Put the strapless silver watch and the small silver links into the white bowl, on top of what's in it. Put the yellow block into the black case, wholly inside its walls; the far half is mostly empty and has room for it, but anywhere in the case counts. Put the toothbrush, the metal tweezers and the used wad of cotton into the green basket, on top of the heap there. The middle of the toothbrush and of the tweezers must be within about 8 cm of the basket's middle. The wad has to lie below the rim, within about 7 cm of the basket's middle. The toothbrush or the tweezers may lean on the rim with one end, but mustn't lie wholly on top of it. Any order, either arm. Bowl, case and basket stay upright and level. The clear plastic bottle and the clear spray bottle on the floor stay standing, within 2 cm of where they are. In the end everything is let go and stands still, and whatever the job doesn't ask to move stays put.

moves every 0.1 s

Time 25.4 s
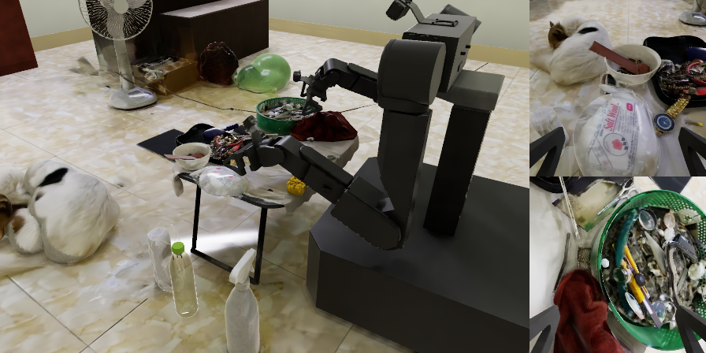C531 R532636604449581530502466594099e630622606 L476637510423537552555497584099e568649438

L507501499499505499471
L514502500498509498470
L523503494495517496484
L531505494494525494500
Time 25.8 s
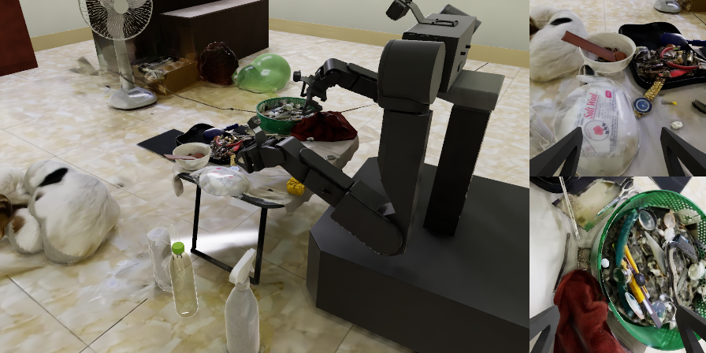C531 R532636604449581530502466594099e630622606 L484638512438543565570494571068e566646430

L527503488491527497500
L526503489490529496500
L524504490488530497500
L522505493488531499500
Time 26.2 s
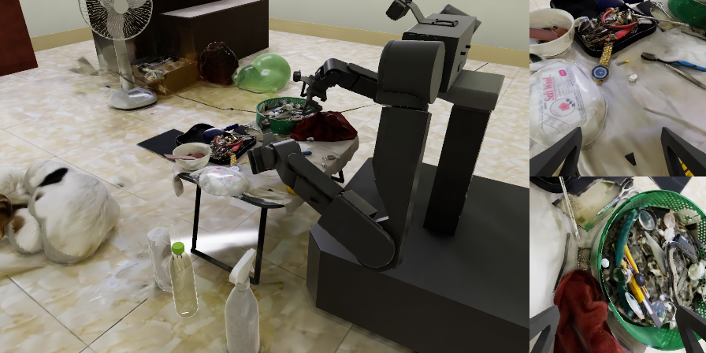C531 R532636604449581530502466594099e630622606 L496639508469554578592496540069e556638412

L520506496488531500500
L516505496488530501500
L518506495488530501500
L519508495488530502500
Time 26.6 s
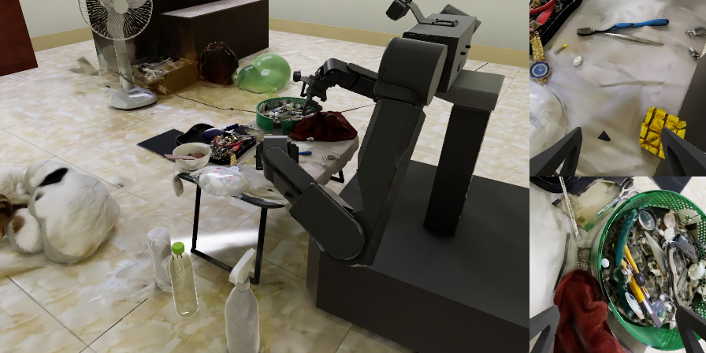C531 R532636604449581530502466594099e630622606 L509642506510569572599498488069e536625404

L518510496490528503500
L516511496491525504500
L514511496493519503500
L511510497495515503500
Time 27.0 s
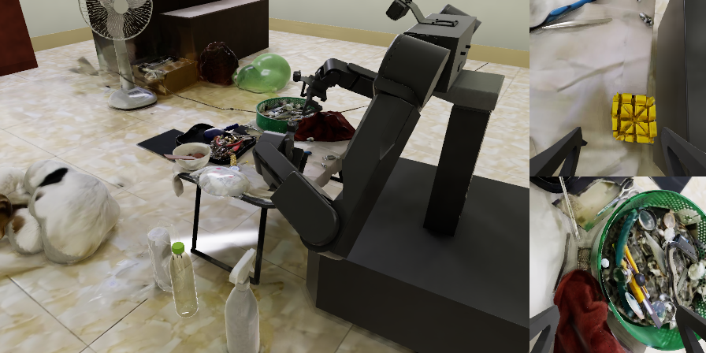C531 R532636604449581530502466594099e630622606 L518646505529577557589500455069e525619406

L507509497496510502500
L503507499497506501500
L499503500499503501500
L496500500
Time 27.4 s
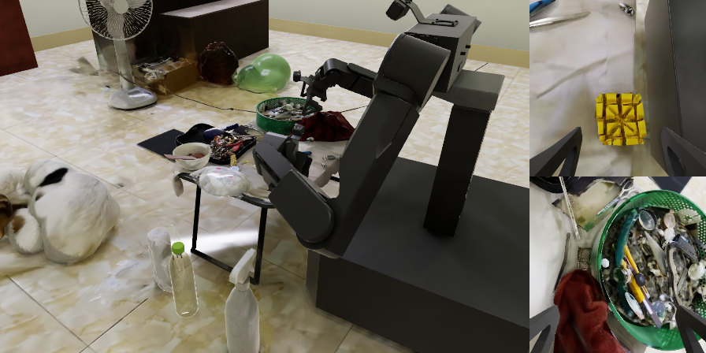C531 R532636604449581530502466594099e630622606 L521649504533579552586499448069e524619407

L496499501
L495499501
L495499501
L495499501
L497499501
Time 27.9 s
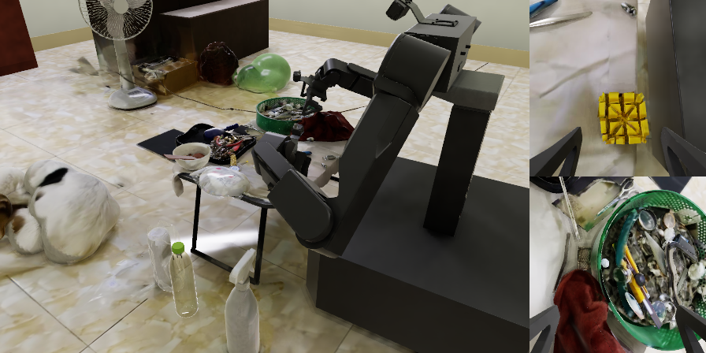C531 R532636604449581530502466594099e630622606 L520649504532579553586500448069e523619408

hold
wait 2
L502508501500497500500
L504517503500495500500
L508520504500494498500
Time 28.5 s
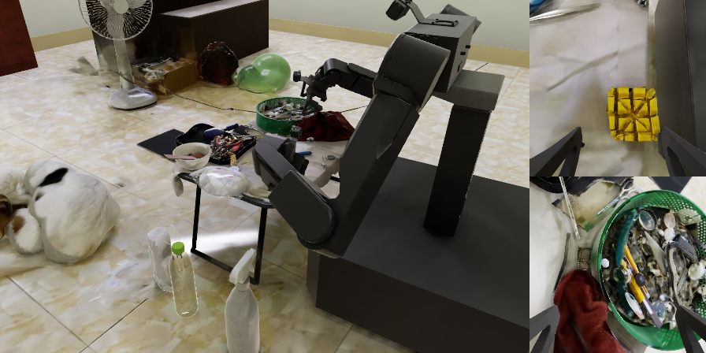C531 R532636604449581530502466594099e630622606 L518652505527580553588502452069e525620408

L514522505500495496500
L511518504500497497500
L508514503
L507512504
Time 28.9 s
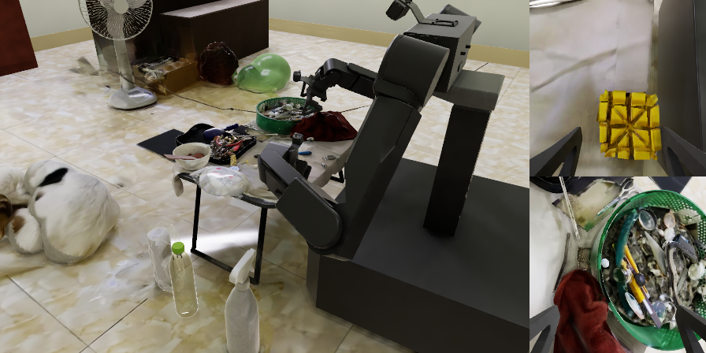C531 R532636604449581530502466594099e630622606 L520657506526580554589502454069e529624409

L509512503
L508509502
L507506501
L506504501501499498460
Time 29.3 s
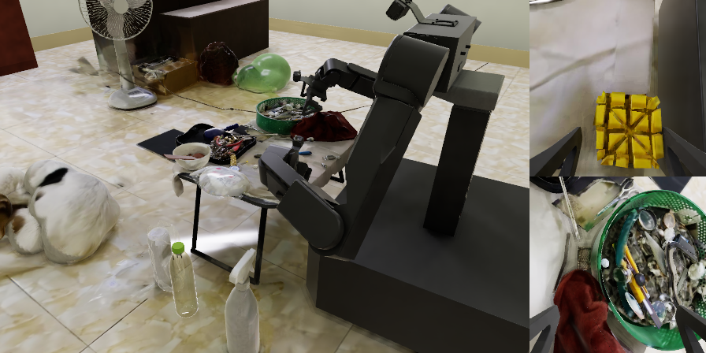C531 R532636604449581530502466594099e630622606 L520659507527580554589501455062e530625410

L506504501501499498460
L506504500500499498460
L507504500500499498460
L507504500500500499460
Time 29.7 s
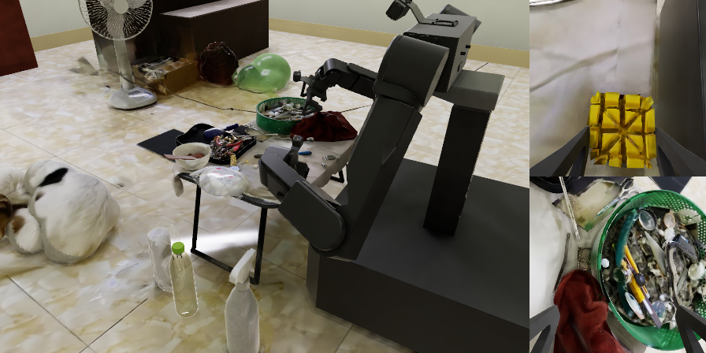C531 R532636604449581530502466594099e630622606 L520659507526579555590501456055e530626410

L506504500
L506503500
L506504500
L506504499
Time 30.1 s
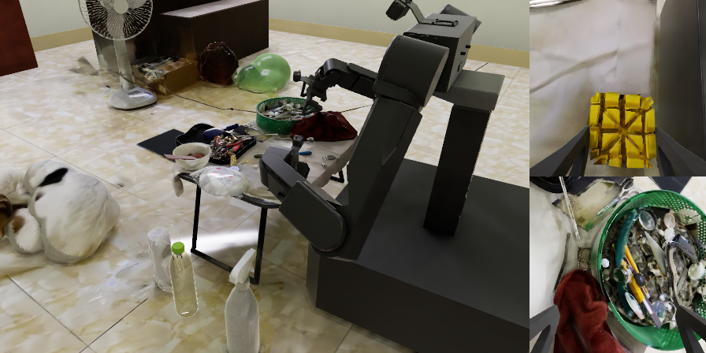C531 R532636604449581530502466594099e630622606 L520659507526579556590502456055e531626410

L505504499
L504504499
L504503499
L504503499
L504503499
L504503498
L504503499
L504503499
L504503499
L504503499
L505492498
L505481497
L501460500501499500490
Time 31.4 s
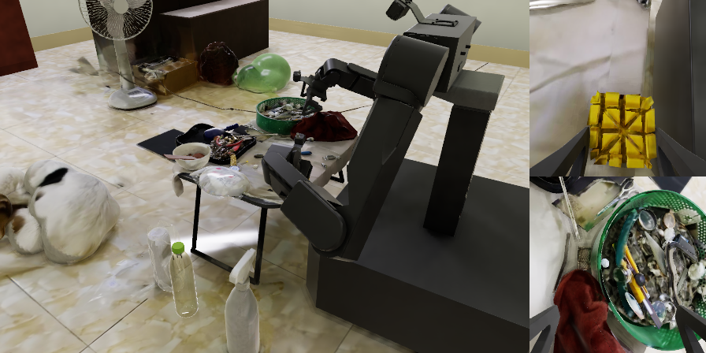C531 R532636604449581530502466594099e630622606 L523656507529579554591496458055e530625410

L491441502501496502490
L472448518502492505490
L456460535504488507490e465487523
L453478543503484504490e470495531
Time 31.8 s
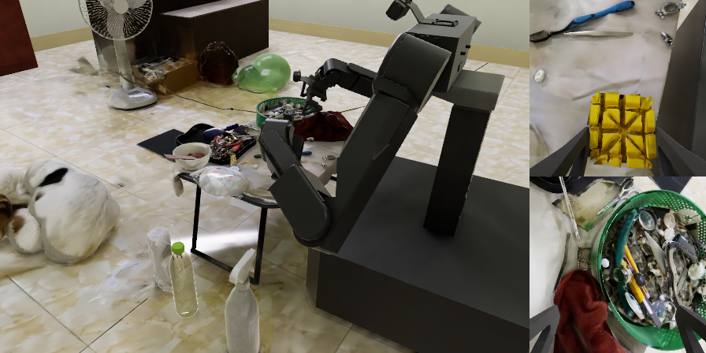C531 R532636604449581530502466594099e630622606 L516642513520579558595497470055e523621412

L453490542501483503490
L454493543502482501490
L453492543503481501490
L452489542503479501490e483500539
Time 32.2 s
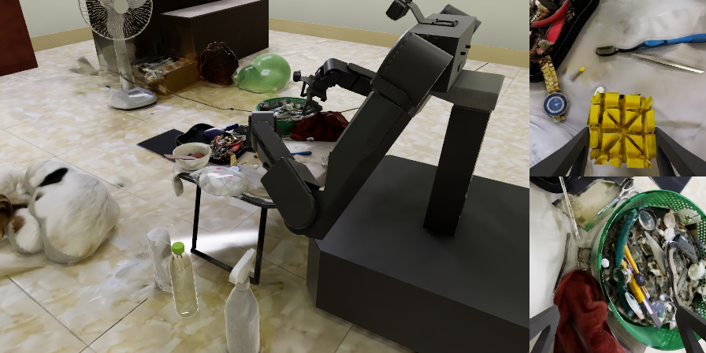C531 R532636604449581530502466594099e630622606 L496643531500579561600498502055e518626429

L452488541503478501490e482497540
L453488539501480503490
L455489542502480501490
L456489543503480501490
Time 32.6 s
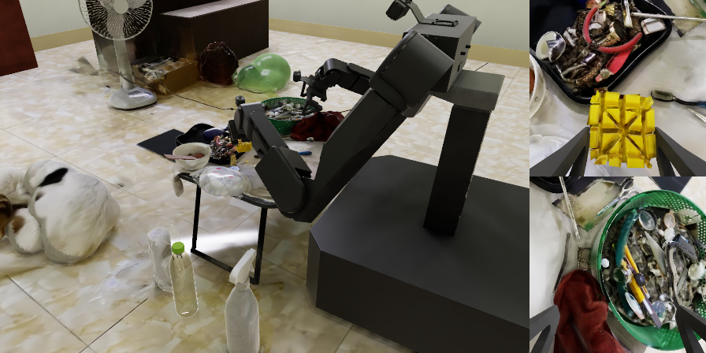C531 R532636604449581530502466594099e630622606 L479643545480579558594499534055e514627446

L453488541502479502490
L453488541502479501490
L453488543502480501490
L452489542501481501490
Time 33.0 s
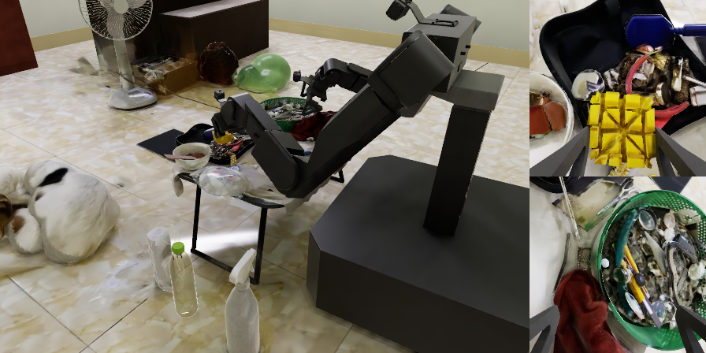C531 R532636604449581530502466594099e630622606 L462642561462578550579499561055e512624468

L450490542501481501490
L450494540500483501490
L452500538500484500490
L461515524499486500490
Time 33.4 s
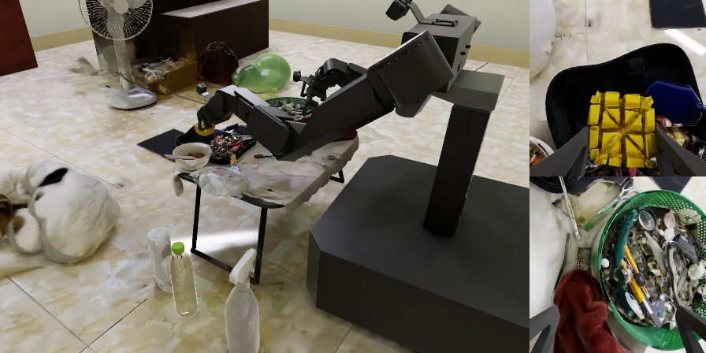C531 R532636604449581530502466594099e630622606 L446644578450576542564499577055e509612490

L473528511498489499490
L484532499498493498490
L491528495498496497490
L490508498
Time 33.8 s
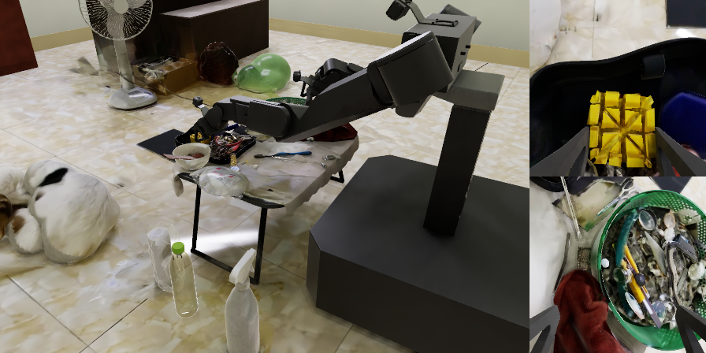C531 R532636604449581530502466594099e630622606 L441656580447576537559502581055e510605499

L493505497
L494502496501498499514
L495501495500498498514
L496501495500498498513
